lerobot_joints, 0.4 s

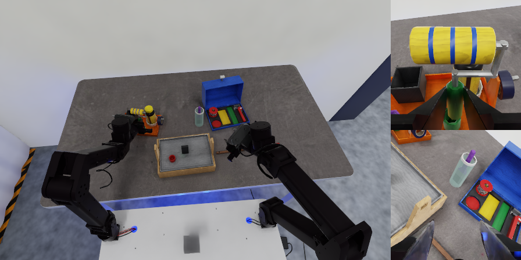R joints 18 52 41 -23 -9 -31, 286 -184 196, 71 40 -58, 66 -68 33, 50. L joints -11 97 43 28 2 1, 452 205 109, 87 -22 -44, -24 -97 1, 18. Camera -127 -16 881, 55 -4 -83, -8 -100 -1
{"right_j1.pos": 17.5, "right_j2.pos": 51.9, "right_j3.pos": 40.7, "right_j4.pos": -23.2, "right_j5.pos": -9.3, "right_j6.pos": -31.3, "right_grip.pos": 57, "left_j1.pos": -11.0, "left_j2.pos": 96.6, "left_j3.pos": 43.5, "left_j4.pos": 28.3, "left_j5.pos": 2.1, "left_j6.pos": 0.9, "left_grip.pos": 20}

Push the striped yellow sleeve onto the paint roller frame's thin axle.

{"right_j1.pos": 13.5, "right_j2.pos": 56.3, "right_j3.pos": 47.3, "right_j4.pos": -33.2, "right_j5.pos": -8.7, "right_j6.pos": -23.4, "right_grip.pos": 58, "left_j1.pos": -10.9, "left_j2.pos": 98.2, "left_j3.pos": 42.6, "left_j4.pos": 32.0, "left_j5.pos": 0.8, "left_j6.pos": 0.6, "left_grip.pos": 0}
